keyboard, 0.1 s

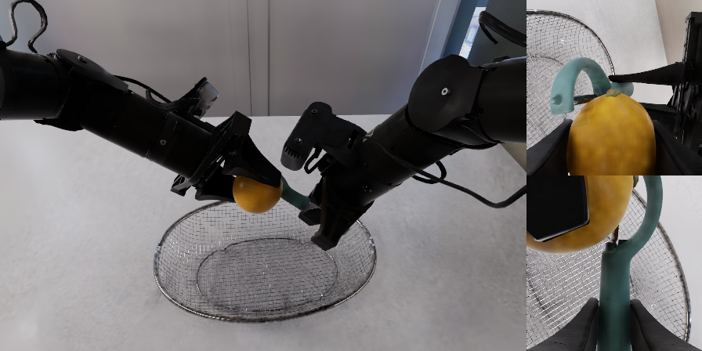R 62 328 327, -43 84 33, 43 -13 89, 21. L -8 288 327, 82 57 1, 55 -78 -30, 51. Camera 469, 0 64 77, 100 0 0

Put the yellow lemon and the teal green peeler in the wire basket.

R> f6 k2 q1 l1 x21 L> a4 f8 s2 i3 e2 j2 x27
